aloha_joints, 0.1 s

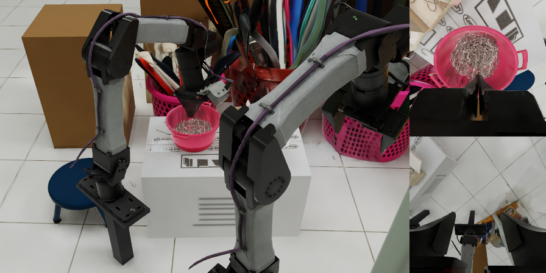R joints -11 85 110 -87 -5 -10, 274 -261 307, 49 0 -87, 2 -100 1, 87. L joints 4 98 78 -70 16 88, 304 228 103, 2 -27 -96, -100 -10 1, 1. Camera -389 -486 806, 57 54 -62, 69 -72 0
[0.067, 1.704, 1.353, -1.223, 0.278, 1.536, 0.01, -0.184, 1.476, 1.919, -1.511, -0.091, -0.181, 1.00]

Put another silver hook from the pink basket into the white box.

[0.057, 1.692, 1.432, -1.280, 0.276, 1.404, 0.00, -0.184, 1.476, 1.919, -1.511, -0.091, -0.181, 1.00]
